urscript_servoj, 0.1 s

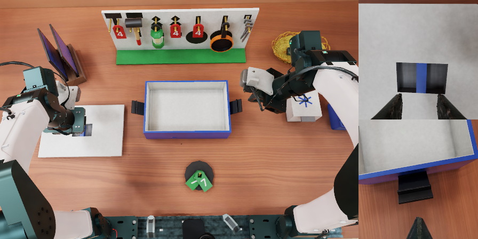R joints 0 101 73 -56 -29 -78, 337 -172 116, 9 49 -87, 98 -19 -1, 0. L joints 15 92 55 -45 0 15, 286 332 69, 14 4 -99, 2 -100 -4, 33. Camera 56 26 795, 32 1 -95, -1 -100 -1
servoj([-0.0061, 1.7692, 1.2685, -0.9741, -0.5027, -1.3618]) # right
rq_move(255) # right
servoj([0.2663, 1.6109, 0.9637, -0.7778, -0.0063, 0.2684]) # left
rq_move(167) # left

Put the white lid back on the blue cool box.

servoj([-0.0061, 1.7692, 1.2685, -0.9741, -0.5038, -1.3620]) # right
servoj([0.2634, 1.6803, 0.9777, -0.7705, -0.0120, 0.2657]) # left
rq_move(169) # left
